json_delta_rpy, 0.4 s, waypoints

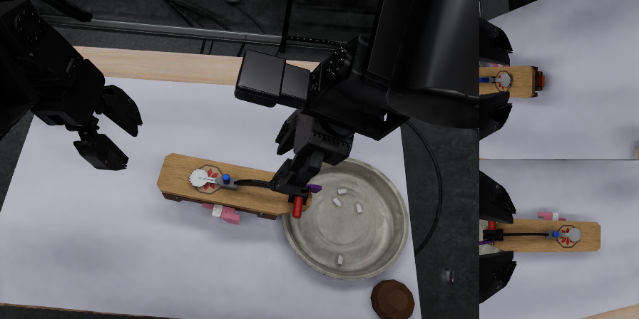R 394 -22 219, 3 31 -95, 99 -11 -1, 40. L 411 216 219, -4 -31 -95, 99 -13 0, 39. Camera 155 21 759, 41 3 -91, 7 -100 0

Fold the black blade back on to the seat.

{"right": {"position": {"x": -0.7, "y": 0.5, "z": 5.2}, "rotation": {"roll": 0.4, "pitch": -0.1, "yaw": 0.2}}, "left": {"position": {"x": 0.0, "y": -0.2, "z": 0.0}, "grip": 0.49}}
